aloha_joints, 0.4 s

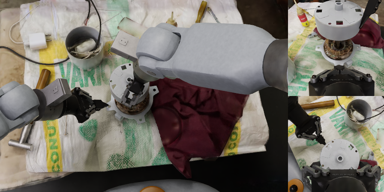R joints -116 -82 67 99 127 -35 -5, 470 16 158, 12 19 -97, 86 -51 0, 102. L joints -43 -41 113 -102 -73 4 23, 457 96 62, 15 -62 -77, -97 -25 1, 0. Camera 102 32 1175, 32 -4 -95, -12 -99 0
[-0.754, -0.721, 1.979, -1.774, -1.270, 0.075, 0.398, 0.00, -2.020, -1.434, 1.162, 1.724, 2.216, -0.614, -0.091, 1.00]

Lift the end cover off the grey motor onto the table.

[-0.761, -0.712, 1.984, -1.780, -1.268, 0.076, 0.396, 0.00, -2.008, -1.444, 1.146, 1.728, 2.223, -0.606, -0.100, 0.60]
